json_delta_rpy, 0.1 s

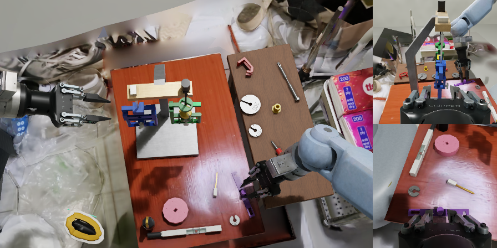R 311 -177 25, -12 49 -86, 97 24 0, 27. L 486 134 308, -5 -87 -50, -100 6 0, 38. Camera 108 6 1352, 30 -4 -95, -13 -99 0

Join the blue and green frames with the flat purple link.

{"right": {"position": {"x": -0.5, "y": 1.3, "z": -2.8}, "grip": 0.26}}
